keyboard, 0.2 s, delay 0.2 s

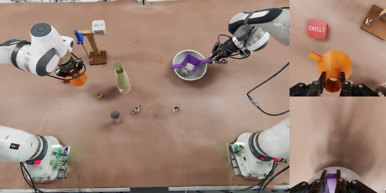R 371 970 561, -51 86 -9, 18 1 -98, 19. L -362 889 435, -2 100 1, 86 1 52, 29. Camera 1055, -1 94 33, 100 1 0

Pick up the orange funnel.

R> x19 L> d13 r9 w13 q1 x29
